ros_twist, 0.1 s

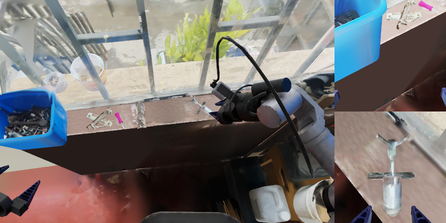R 495 -155 60, 35 51 -79, 82 -57 0, 41. L 244 413 180, 74 -31 -59, -39 -92 -1, 103. Camera 151 0 850, 39 2 -92, 0 -100 -2

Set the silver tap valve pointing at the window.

right_twist: {linear: {x: 0.023, y: 0.052, z: -0.079}, angular: {x: 0.00, y: 0.00, z: 0.00}}
right_gripper: {position: 0.042}
left_twist: {linear: {x: 0.000, y: 0.000, z: 0.000}, angular: {x: 0.00, y: 0.00, z: 0.00}}
left_gripper: {position: 0.103}
